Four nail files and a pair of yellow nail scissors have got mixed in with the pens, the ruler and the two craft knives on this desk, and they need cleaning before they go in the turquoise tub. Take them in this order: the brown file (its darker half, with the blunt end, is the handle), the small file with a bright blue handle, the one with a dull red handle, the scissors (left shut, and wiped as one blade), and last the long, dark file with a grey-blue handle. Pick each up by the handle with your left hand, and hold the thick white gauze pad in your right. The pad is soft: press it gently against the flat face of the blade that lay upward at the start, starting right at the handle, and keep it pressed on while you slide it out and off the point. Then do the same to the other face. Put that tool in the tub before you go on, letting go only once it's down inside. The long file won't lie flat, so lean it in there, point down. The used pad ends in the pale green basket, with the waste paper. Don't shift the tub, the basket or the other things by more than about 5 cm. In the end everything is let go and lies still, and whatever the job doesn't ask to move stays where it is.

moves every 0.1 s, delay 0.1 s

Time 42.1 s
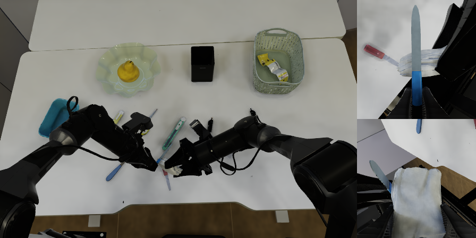C566 R487692296413538469547583471037 L476690297552582477565444449007

R497496502
R498498501
R499499501
hold
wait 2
R501499504
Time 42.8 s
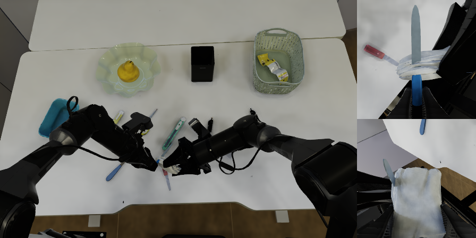C566 R486691297413539470547584471037 L476690297552582477565444449007

R504499508500502500490
R507498514500504500490
R511499517500505500490
R513499521500506500490
R514499522500507500490
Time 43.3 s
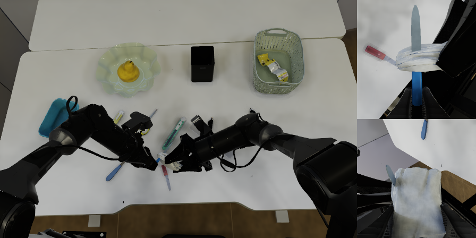C566 R488691300412538474546583469037 L476690297552582477565444449007

R515499522500507500490
R515499521501507500490
R515498521501506500490
R515498520501506500490
R512499515500505500490 L487501504501498502494
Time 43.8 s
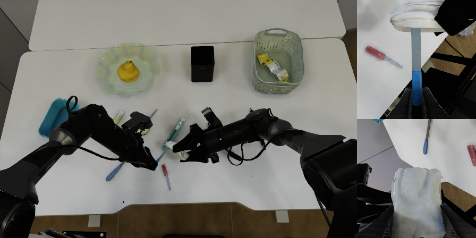C566 R493691308410539481543583466037 L476690297552582478565444449007

R508499509 L474502510502495504494
R507494506501503499490 L463503514504493506494
R510489506503504497490 L458504514504493508494
R512486507503505496490 L457505513504493509494
R511492505502504496490 L469504508503496506494
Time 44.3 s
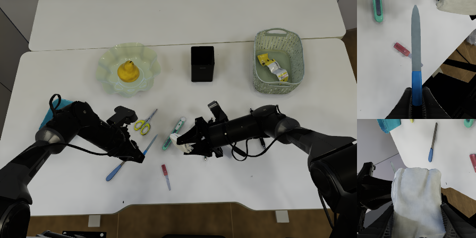C566 R495686312409540488541585467037 L464691304548586487574451454007

R514491504502505495490 L468504509502496506494
R518487505503507494490 L465504511503495507494
R521482507504509493490 L459504514503494509494
R517489505503507494490 L469502511503496507494
R516491505502507495490 L468501513503496507494
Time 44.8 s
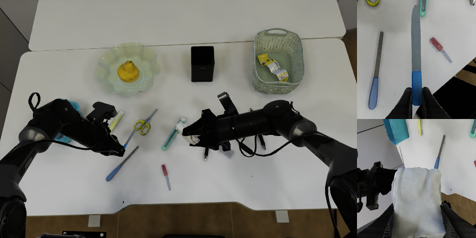C566 R500677315410544499543585469037 L450692308542591493582460459007

R517490505503507495490 L464502515503496508494
R519486507504509494490 L458502518504495509494
R515491506503507495490 L468503513502497507494
R514494505502506496490 L468504514502497507494
R514496505502506496490 L464504516502497508494
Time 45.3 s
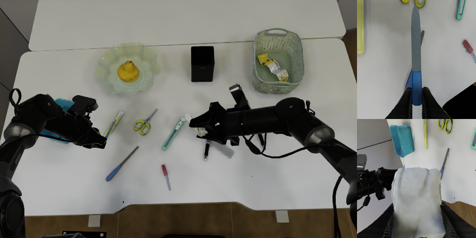C566 R504670317412547509543585470037 L438692314534594499588468464007

R515494505502507496490 L458505518502497509494
R512497504501505496490 L467504514501498508494
R510500503501504497490 L467504514501499508494
R509501503501504497490 L463504516501499509494
R510500504501504497490 L457504518501498510494
